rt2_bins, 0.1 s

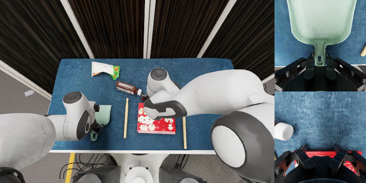R 470 -70 9, -2 0 -100, -1 -100 0, 85. L 275 253 39, -26 -1 -97, 0 -100 1, 29. Camera 167 -2 874, 39 3 -92, 3 -100 -2

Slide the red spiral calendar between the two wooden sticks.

0 128 128 128 128 128 128 0 128 128 128 128 128 128 238
